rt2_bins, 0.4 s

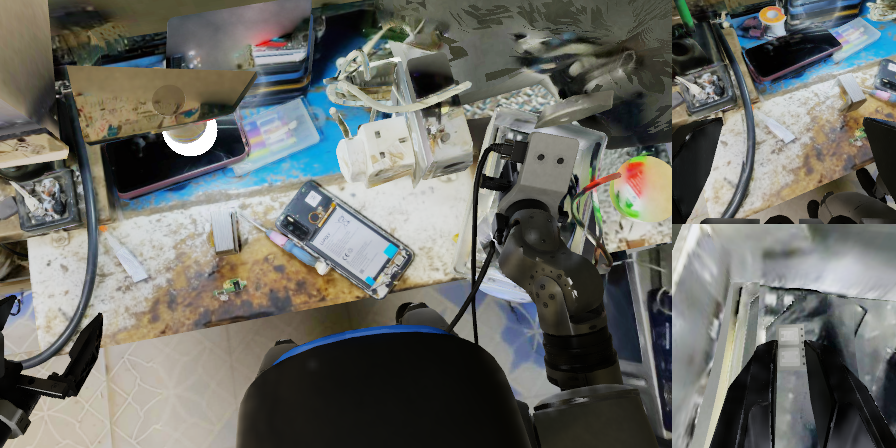R 263 -238 35, 72 -28 -64, -36 -93 0, 14. L 163 274 181, 76 -32 -56, -36 -93 4, 82. Camera 107 17 707, 18 -3 -98, -17 -98 0

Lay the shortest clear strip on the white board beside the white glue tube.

0 119 132 148 128 131 129 255 128 128 128 128 128 128 0
